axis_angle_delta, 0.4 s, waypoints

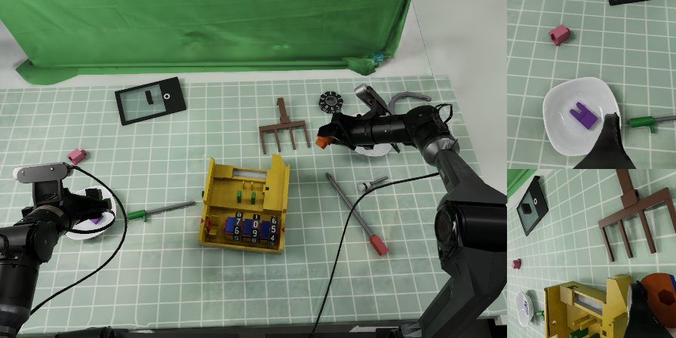R 447 -175 125, 33 66 -67, -7 -69 -72, 29. L 263 327 196, 64 8 -77, 12 -99 0, 52. Camera -1 -1 860, 44 0 -90, 0 -100 0

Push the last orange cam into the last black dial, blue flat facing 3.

right position: 5.2 -1.8 -2.1; rotation: -0.55 -0.67 0.50 29.4; gripper: 0.0
left position: 0.1 0.0 0.1; rotation: -0.22 -0.97 0.08 0.4; gripper: 5.3
